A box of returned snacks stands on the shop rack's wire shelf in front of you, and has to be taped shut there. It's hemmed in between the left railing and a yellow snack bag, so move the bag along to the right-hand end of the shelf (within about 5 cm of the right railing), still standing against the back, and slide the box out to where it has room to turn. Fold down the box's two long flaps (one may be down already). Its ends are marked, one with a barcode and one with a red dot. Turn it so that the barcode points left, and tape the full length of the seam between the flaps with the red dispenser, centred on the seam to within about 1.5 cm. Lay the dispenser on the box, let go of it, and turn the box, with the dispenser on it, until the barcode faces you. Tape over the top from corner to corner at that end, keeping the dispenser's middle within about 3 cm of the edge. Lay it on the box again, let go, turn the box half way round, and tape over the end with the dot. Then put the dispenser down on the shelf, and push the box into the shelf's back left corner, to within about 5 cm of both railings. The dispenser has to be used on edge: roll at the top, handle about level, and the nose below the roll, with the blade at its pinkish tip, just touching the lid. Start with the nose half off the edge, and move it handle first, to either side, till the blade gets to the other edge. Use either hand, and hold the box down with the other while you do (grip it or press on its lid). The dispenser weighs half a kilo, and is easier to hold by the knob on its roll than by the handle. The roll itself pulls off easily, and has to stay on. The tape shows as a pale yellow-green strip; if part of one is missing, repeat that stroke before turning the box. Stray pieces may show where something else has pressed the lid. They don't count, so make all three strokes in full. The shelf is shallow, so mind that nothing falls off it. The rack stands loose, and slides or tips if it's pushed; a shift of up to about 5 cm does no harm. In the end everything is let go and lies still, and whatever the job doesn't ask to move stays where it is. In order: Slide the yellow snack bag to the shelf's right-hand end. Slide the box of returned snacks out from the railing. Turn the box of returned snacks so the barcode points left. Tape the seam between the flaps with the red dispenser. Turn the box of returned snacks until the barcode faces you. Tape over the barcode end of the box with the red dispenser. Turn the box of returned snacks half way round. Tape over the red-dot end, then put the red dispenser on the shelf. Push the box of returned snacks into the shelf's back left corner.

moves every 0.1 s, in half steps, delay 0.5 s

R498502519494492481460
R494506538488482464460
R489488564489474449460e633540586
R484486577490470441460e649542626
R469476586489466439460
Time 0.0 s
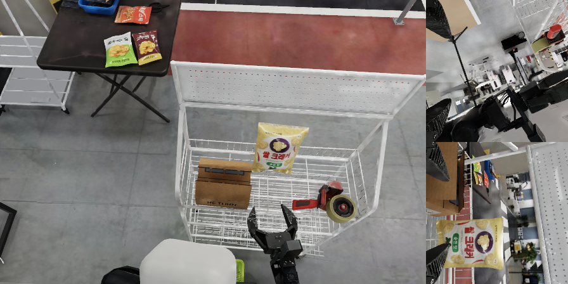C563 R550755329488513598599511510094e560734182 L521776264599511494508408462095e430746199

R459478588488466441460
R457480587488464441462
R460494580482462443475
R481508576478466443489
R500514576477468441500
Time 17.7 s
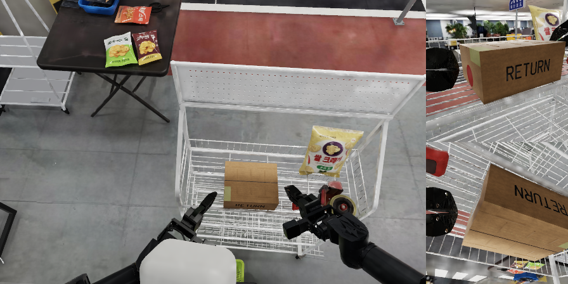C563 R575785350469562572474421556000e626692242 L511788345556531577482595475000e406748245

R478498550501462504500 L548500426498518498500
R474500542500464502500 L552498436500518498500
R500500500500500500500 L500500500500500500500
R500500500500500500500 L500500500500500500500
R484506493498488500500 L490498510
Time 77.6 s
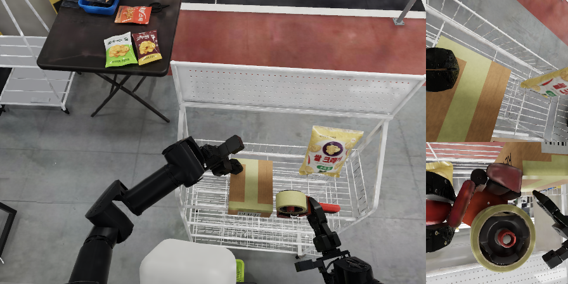C563 R589765332474495597507400497030e627690236 L535778366559579518528501404000e437721301

L494512493
L494512493
L494512493
L494512493
L494512493
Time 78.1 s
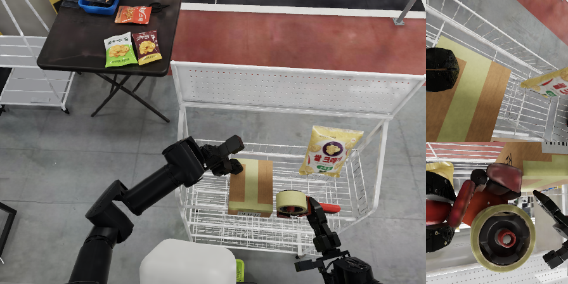C563 R590765332475495597508400497030e627688235 L535778366559579518528501404000e435721300

L494512493
L494512493
L494512493
R499476504498498498490 L497480495502502500500
R496454509497496497490 L497450497508504498500
R477440538483484489490 L486440491532514495500
R455448559468472482490 L470446484554522495500
R441452560463470479490 L451490461562522503500
R426468548459470478490 L450510449565520507500
R415484532457468479490 L455528432564518511500
R418490526457468480490 L455540422562514513500
R422498517457470480490 L463552404559514516500
R428500515457470479490 L464560397558514521500
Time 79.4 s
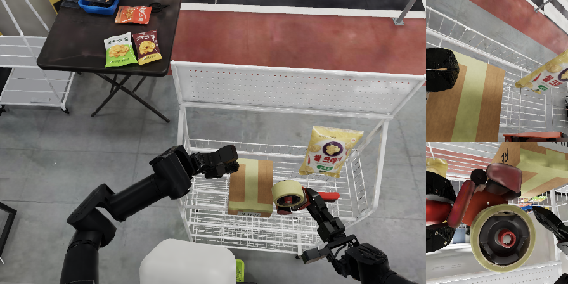C563 R583757341461522589494403522030e627676233 L527768363562570537517533407000e420724295

R438502517456470477490 L469562394554512523500
R445500522461468478490 L470560398552510526500
R458504525460470476490 L480542414544506523500
R467508525458474474490 L486528433535504521500
R473512526458476474490e419590630 L499508465519502510500
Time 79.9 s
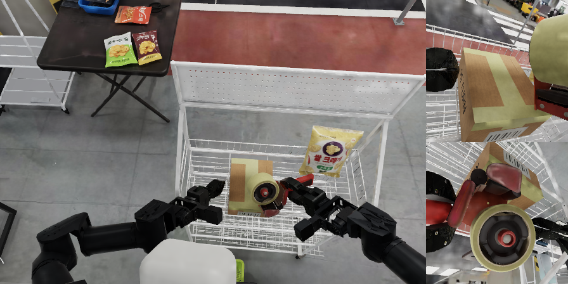C563 R562760343449567555463426556030e626680240 L515777346559547565500581442000e401729281

R478520523457478470490e405560631 L503506487
R487524515459484470490 L505494503
R492522510463486469490 L505494503e498504490
R498532502475492481490 L505494503e498504490
R500538502488498490490e472484532
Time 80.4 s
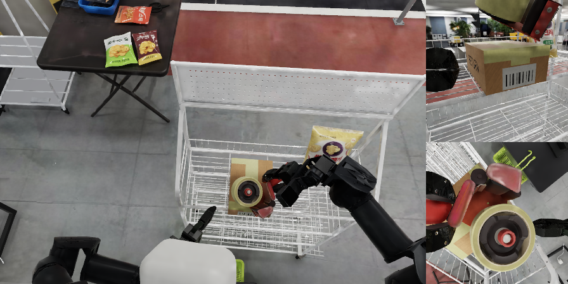C563 R551765345461592507432465564030e615703265 L508787328554533577481595473000e400734275

R510536498492500493490e495480515
R506526499
R502514500
R500506498
hold
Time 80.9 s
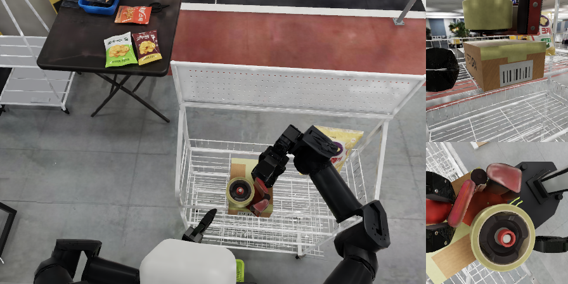C563 R549774347480596479421497561030e598709286 L509787328554532577481595473000e401735274

hold
hold
hold
hold
R500502498500500500521
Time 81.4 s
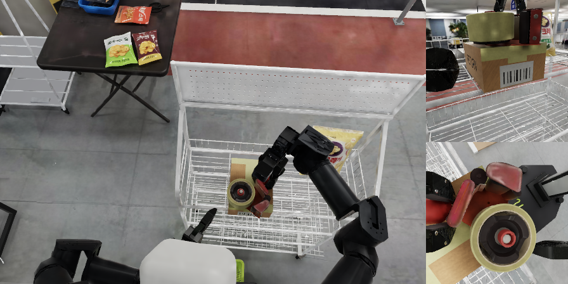C563 R549776347481596478421499561030e597708288 L509786329554532578482595474000e401735274

R500502498500500500521
R500500498500500500519
R502502498500500500509
hold
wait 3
R503472503
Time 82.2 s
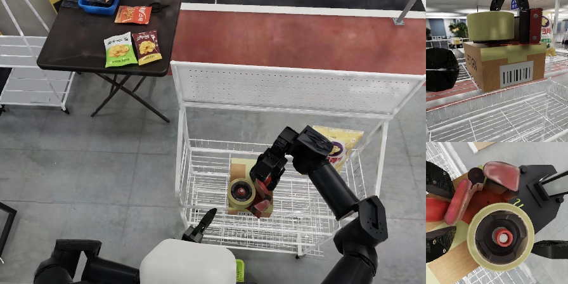C563 R549776347481596478421499561049e597707288 L509786329554532578482595474000e401735274

R506444507
R509426512507502505500
R511428512510504510500e538456486
R530450506525512523500e577458437
R546470503542520534500
R563510478544526536500
R558536467546530535500
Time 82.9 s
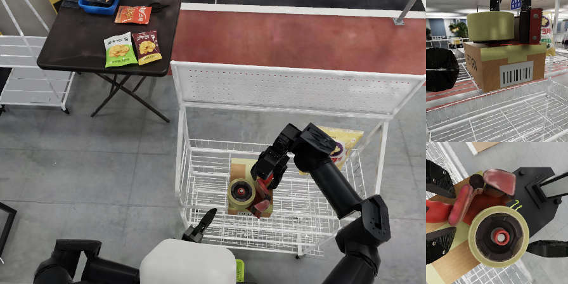C563 R550768348480596479421497561049e602705284 L509786329554532578482595474000e401735274

R548558457541530530500
R527542464526518517500
R520550459522518516500
R513532477521516514500
R524556458523520512500
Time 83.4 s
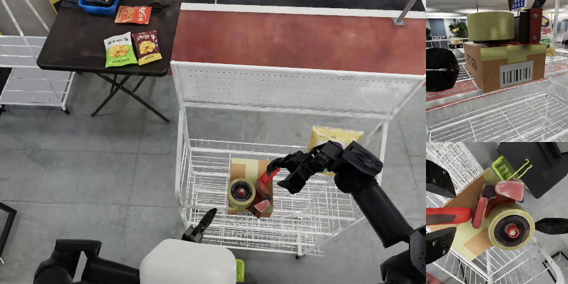C563 R562764348452586520442452566049e619695262 L509786329554532578482595474000e401735274

R506528482525516513500
R515558456525522513500
R516550468544532515500
R518574441541536512500
R506556450532530506500
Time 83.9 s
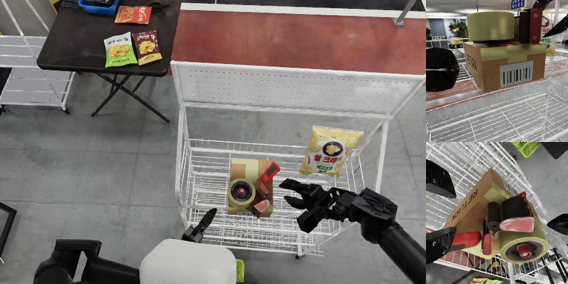C563 R568773343446566552465426557049e627687242 L509786329554532578482595474000e401735274

R499546455522524499500
R497520478512512499500
R494512489
R503498503
R503498503
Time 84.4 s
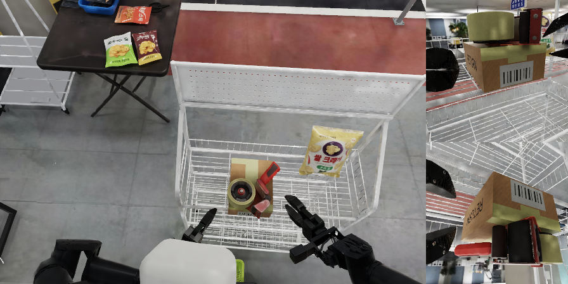C563 R573786334459539583485408536049e627688237 L509786329554532578482595474000e401735274

R501498504
R501498504
R503498503
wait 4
R490506529500498500460 L512508516
R481514555500498500460 L525516533
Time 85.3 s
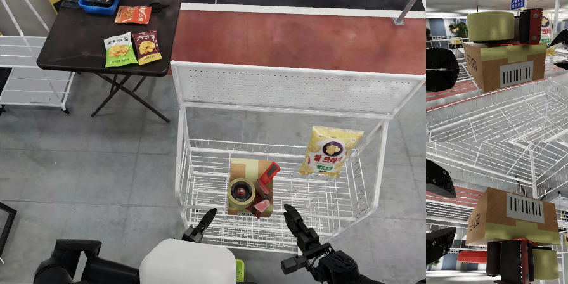C563 R573789331464535587487406532049e626694238 L509786329554532578482595474000e401735274

R482510559502498502460 L526514537
R485512556502498500477 L527512539502502498500
R485516563500496500490 L531514540
R481512557 L526510537
R482508541500496498500 L534502515
R470506525498492498500 L542500497502502500500
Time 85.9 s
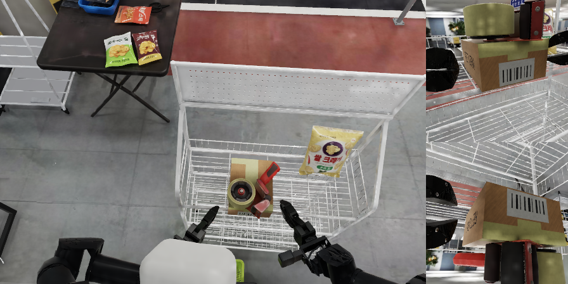C563 R569790339462534586487406531010e625698241 L512789333554532577481595473000e404736275

R478502529495478497500 L544500474502508500500
R491504535493466495500 L534502460500512500500
R487500537493462495500 L544500448498516498500
R485502536492464493500 L554498446497516497500
R479504535491464494500 L559494451499516496500
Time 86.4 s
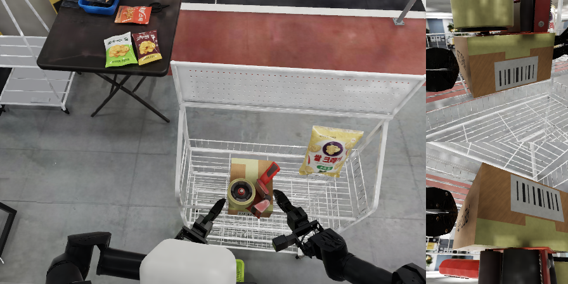C563 R564793350459535584485406532000e622705247 L520791339556531577482595475000e410738277

R472504532491464494500 L559492459500516498500
R479504519495476497500 L538492478502510498500
R480506512495480497500 L532488489502508498500
R480510510494478493500 L533492491502508498500
R477506515495480495500 L536492488502508498500
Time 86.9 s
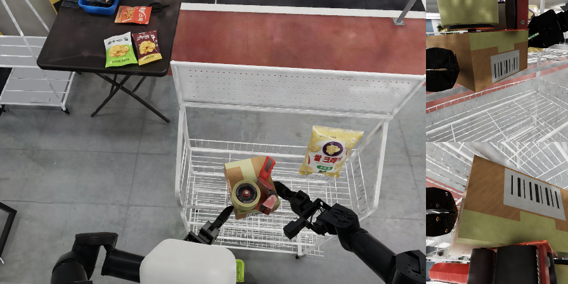C563 R562794360438544565469410531000e618708257 L528793330562532572479595476000e414739278

R481506506495484497500 L527492492
R493508504496490499500 L515492493502504500500
R499508504498494498500 L504492491
R502506508 L499494488
R506502511498496498500 L497498486
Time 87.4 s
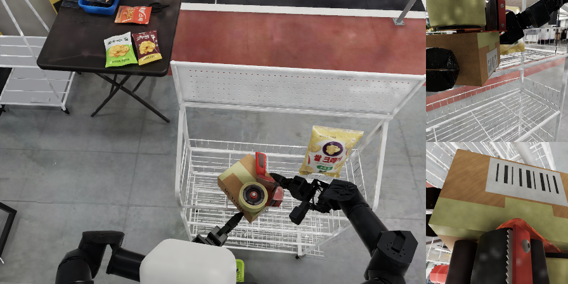C563 R558794366429549550459413527000e611711270 L536793326567532567478595478000e417739280

R507502513e470508531 L497500486
R507502515500498500500 L498498488500502498500
R506502507 L498498492
R502502502 L499500496
L503498495
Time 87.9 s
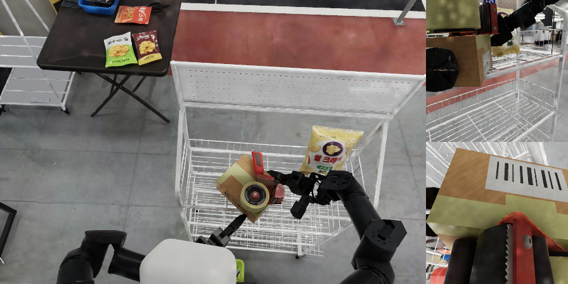C563 R557795367426551544456414526000e605712277 L537792324569531566477595479000e418739280

L502498498
hold
hold
hold
hold
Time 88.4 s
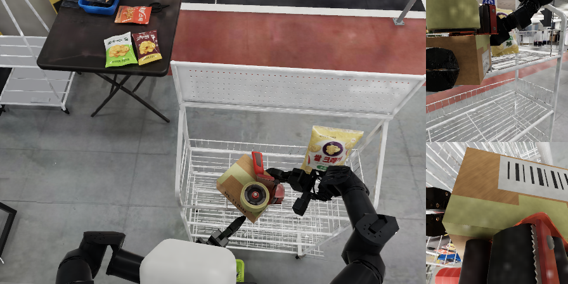C563 R558795369426551543456414526000e603712279 L537792322569531565478595479000e416739279

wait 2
R516500486500508500500 L480500523500492500500
R529498473502516502500 L458500544500486502500
R535502462503518503500 L448500556500482502500
R507500474501508504500 L470500533500488500500
R507498476502508502500 L470500533500488498500
R521494475505514503500 L457502546498484500500
R532502460502518502500 L445502561500480502500
R512500477500510502500 L469500535500488500500
R509498476501508504500 L468502533500488500500
R521494475505514503500 L457502546500484500500
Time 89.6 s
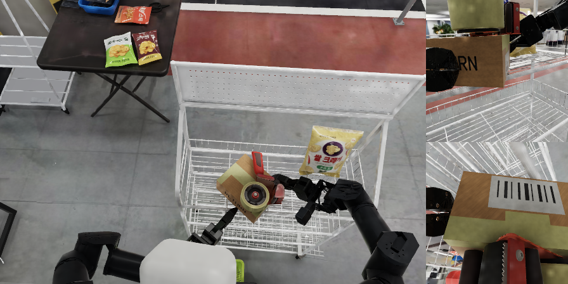C563 R564794364431549554461413529000e613710267 L528792332562531572480595476000e414739279

R535502464502518502500 L445502559500480500500
R513500477500510502500 L467502536500488500500
R512502477502510502500 L468502533500488500500
R523498473503516503500 L457502546500484500500
R530504459501518504500 L445500559500482502500
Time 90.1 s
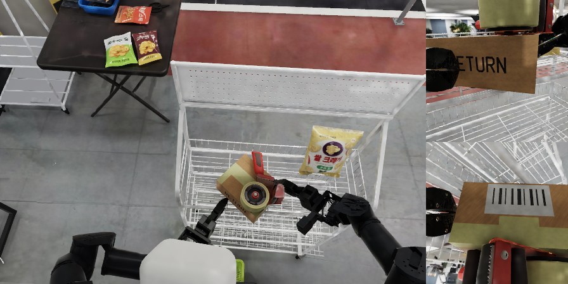C563 R572794357438547563466412532000e619707256 L517791343551531580484595474000e412739277

R498502451505526505500 L468500562500486502500
R469502441507532505500 L491502563500490500500
R434506430504530507500 L514498556
R433502436504528509500 L519498551
R448500456504518507500 L517500533
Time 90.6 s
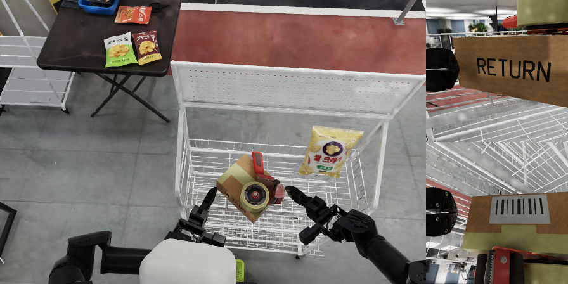C563 R579793351447544573472410534000e623702247 L507792354540531586487595472000e412739277

R449502464503520505500 L520498528
R448498466507526505500 L528502527500502500500
R449502482503512505500 L529498500500506500500
R476504511 L518500472500506502500
R513498540502494500500 L514502442498508500500
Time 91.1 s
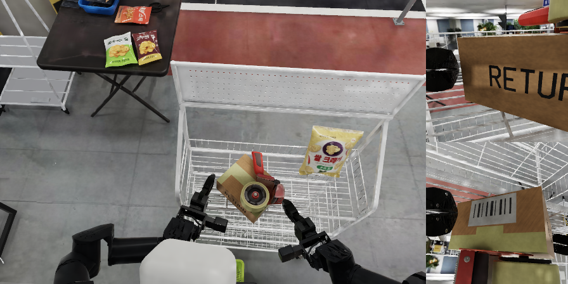C563 R570794338467538587485407535000e624701241 L508792367537531588488595472000e416738280

R520496547502490500500 L509504427498510498500
R524490556502488500500e503494503 L519506416498518498500e468508472
R518490557502484500500 L521506418498522498500e462502475
R513494561502480500500 L520506420498524498500
R510496565502478498500 L522504420498524500500
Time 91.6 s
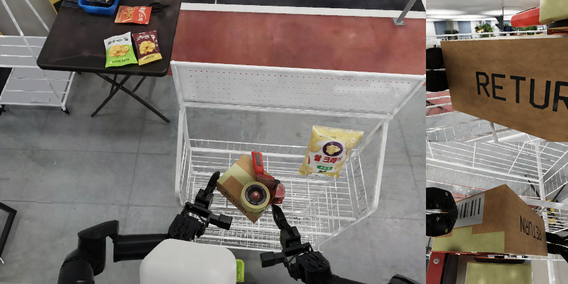C563 R564795337474535590491406534000e622707241 L512791366539530587486595473000e417738281

R502496565499474496500 L525502425498522500500
R494496560495468497500 L530500430498520498500
R485496556493464495500 L537498435498516498500
R482498551493464495500 L542496440500516498500
R475500546495464495500 L548496445499516496500
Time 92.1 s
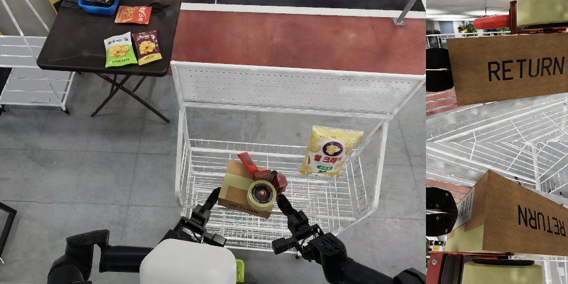C563 R568795350460537584485407533000e622706245 L514792348552531580482595475000e409738277

R470502543494466493500 L549496451499514496500
R477502525495478497500 L538492469500510498500
R477504517495482497500 L534492478500508498500
R477510515495480495500 L531492483502508498500
R471506518495480497500 L533492483502508498500
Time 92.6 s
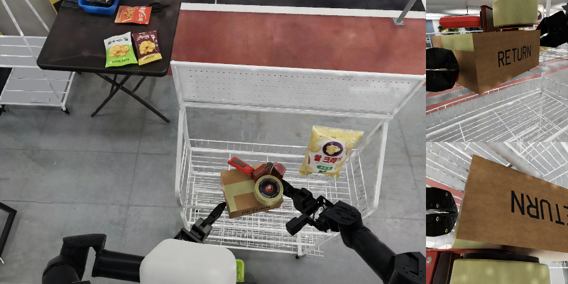C563 R566795363439544566469410532000e617710257 L520793334562532572479595476000e407737276

R476506511496484499500 L526492488
R490506508496490499500 L514492491
R498506509498494498500 L502494491502502500500
R504506509 L498494490
R507502513500496498500 L494498489
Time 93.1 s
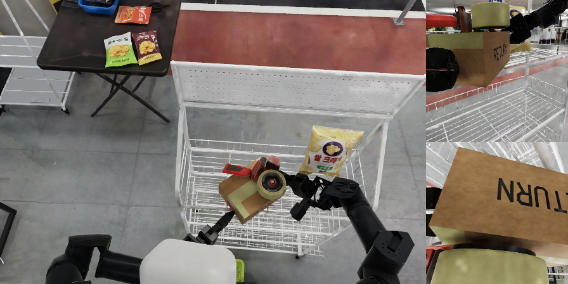C563 R561795370430549552460413528000e608713272 L527793327567532567478595477000e409738277

R509502514e457500540 L494500489
R509500514 L494502491500502500500
R509502506 L499502494
R505500503e488500511
Re488500509
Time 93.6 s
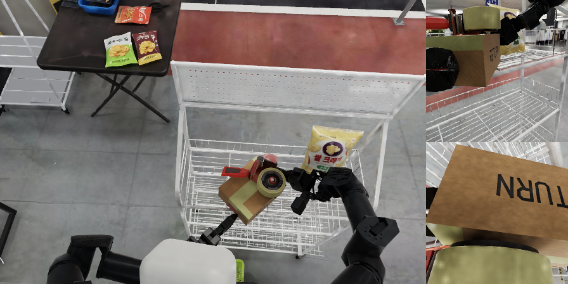C563 R559796372427551546457414527000e600714281 L529792324568531566478595478000e409738277

Re490500508
Re490500508
R517498482500510502500e552502446 L481498525500490500500
R537496463503520503500e591500397 L461498547500482500500
R545500441503522503500 L451498557500478500500
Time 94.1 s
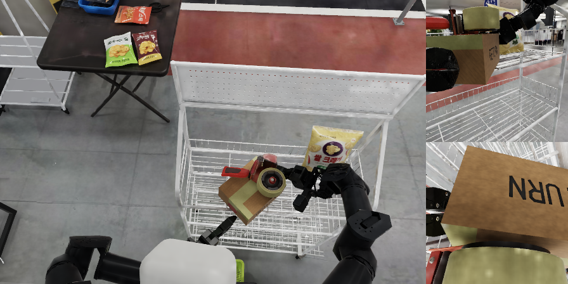C563 R561796373427551546457414527000e598714283 L528792323568531566478595478000e408738276

R508498460503510503500 L469502535500486500500
R508496461503510503500 L469502537500486500500
R529492461505518505500 L457504548500480500500
R545500443503522503500 L447500560500476500500
R516500462501512504500 L467504536498484500500
